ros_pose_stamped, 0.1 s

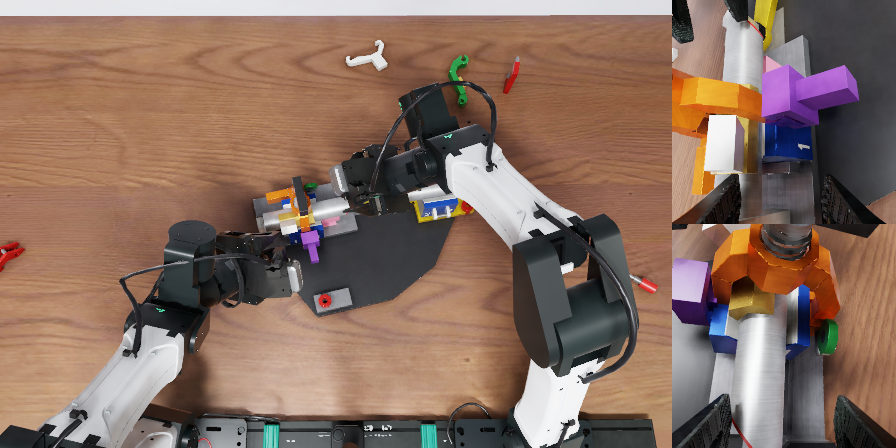R 369 6 94, -1 74 -68, 94 23 24, 50. L 283 115 85, 56 -57 -60, -79 -15 -60, 40. Camera 41 24 908, 32 0 -95, 0 -100 0
right_pose: {position: {x: 0.3686, y: 0.0056, z: 0.0942}, orientation: {x: -0.526, y: -0.749, z: -0.325, w: 0.237}}
right_gripper: {position: 0.0503}
left_pose: {position: {x: 0.2831, y: 0.1148, z: 0.0846}, orientation: {x: -0.610, y: 0.653, z: -0.449, w: 0.010}}
left_gripper: {position: 0.0401}

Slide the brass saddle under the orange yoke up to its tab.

right_pose: {position: {x: 0.3585, y: 0.0098, z: 0.0729}, orientation: {x: -0.543, y: -0.743, z: -0.301, w: 0.250}}
left_pose: {position: {x: 0.3004, y: 0.1081, z: 0.1050}, orientation: {x: -0.601, y: 0.643, z: -0.473, w: 0.028}}
left_gripper: {position: 0.0396}
